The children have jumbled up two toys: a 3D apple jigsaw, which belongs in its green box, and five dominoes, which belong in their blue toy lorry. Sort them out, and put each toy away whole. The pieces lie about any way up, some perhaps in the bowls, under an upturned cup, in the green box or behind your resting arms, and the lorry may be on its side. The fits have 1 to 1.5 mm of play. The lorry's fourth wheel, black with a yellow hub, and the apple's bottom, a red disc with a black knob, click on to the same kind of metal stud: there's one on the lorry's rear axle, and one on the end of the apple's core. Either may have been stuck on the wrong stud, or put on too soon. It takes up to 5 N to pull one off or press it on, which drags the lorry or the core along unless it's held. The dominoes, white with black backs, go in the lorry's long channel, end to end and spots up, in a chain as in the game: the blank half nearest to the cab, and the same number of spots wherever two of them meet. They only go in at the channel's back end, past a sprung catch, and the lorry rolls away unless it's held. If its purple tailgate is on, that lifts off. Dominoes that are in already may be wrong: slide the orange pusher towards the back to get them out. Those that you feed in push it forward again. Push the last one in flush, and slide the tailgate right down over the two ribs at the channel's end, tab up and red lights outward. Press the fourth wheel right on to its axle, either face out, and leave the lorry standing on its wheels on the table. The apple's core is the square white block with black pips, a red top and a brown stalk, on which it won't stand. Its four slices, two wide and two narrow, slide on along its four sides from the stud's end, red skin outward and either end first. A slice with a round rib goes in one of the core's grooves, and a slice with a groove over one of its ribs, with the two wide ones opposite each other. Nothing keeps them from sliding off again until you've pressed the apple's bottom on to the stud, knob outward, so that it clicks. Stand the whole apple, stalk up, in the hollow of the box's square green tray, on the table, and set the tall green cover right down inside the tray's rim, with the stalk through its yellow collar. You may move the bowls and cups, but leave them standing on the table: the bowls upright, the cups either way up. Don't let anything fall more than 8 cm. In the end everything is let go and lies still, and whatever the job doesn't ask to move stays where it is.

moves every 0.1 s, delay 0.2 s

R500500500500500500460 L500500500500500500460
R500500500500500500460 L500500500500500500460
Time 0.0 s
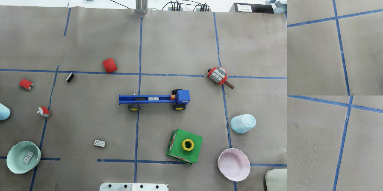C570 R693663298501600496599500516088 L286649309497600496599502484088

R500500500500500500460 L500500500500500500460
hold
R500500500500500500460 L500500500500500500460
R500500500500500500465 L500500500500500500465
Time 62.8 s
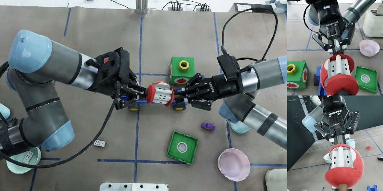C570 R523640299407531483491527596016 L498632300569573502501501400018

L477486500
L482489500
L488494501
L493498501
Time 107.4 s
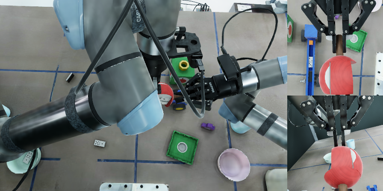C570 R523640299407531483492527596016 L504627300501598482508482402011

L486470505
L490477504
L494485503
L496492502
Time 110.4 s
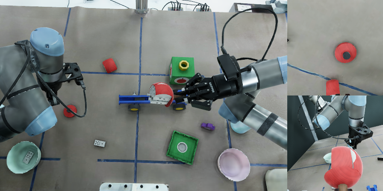C570 R523640299407531483492527596016 L406675306464591479545497411011

L480506496500498503500
L489503498
L494502499
L496501499
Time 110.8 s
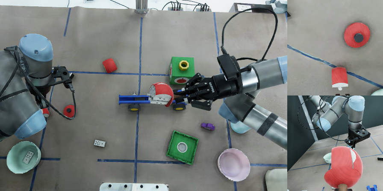C570 R523640299407531483492527596016 L396677304461589478548500412011

L497501499
L499501499
hold
hold
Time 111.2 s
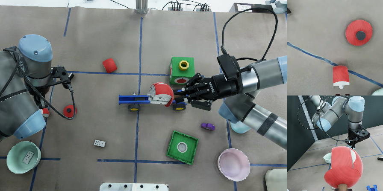C570 R523640299407531483492527596016 L395678304460589478549500413011

hold
hold
R501500500498500500490 L501506500500500499538
R502499501496500500490 L501512500500499499538
R502499501494500501490 L501518500500498499538
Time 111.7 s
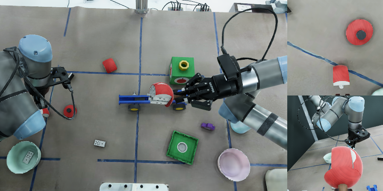C570 R523640299407531483492527596016 L395678304460589478549500413011

R502498502493500501490 L500522500500497500538
R502498502492500501490 L500524500500497500526
R502498502492500501490 L500525500500497500512
R502499502493500501490 L500523500
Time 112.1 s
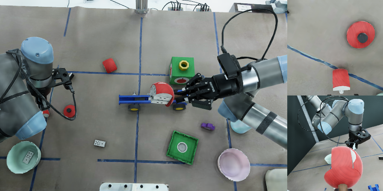C570 R523640299406530482491531595016 L395681304461589477550500413043

R504498502489500502490 L500517500
R505497503484501503490 L500511500
R507495504480501504490 L500506500
R507494505476501505490 L500503500
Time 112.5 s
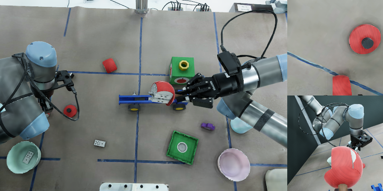C570 R524639300406527480491538592016 L395687304461589477551500414049

R508494505475501505490
R508494505474501505490
R507495505478501504490 L498503499
R505495504482501504490 L497506498
